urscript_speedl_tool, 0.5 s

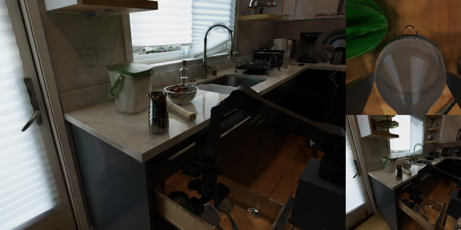R 120 659 641, -2 100 -6, 80 5 60, 80. Camera 379, -1 36 93, 100 3 0

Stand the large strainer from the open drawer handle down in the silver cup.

speedl(in_tool([-0.014, 0.005, -0.139, 0.01, 0.06, 0.00]), a=5)
rq_move(34)
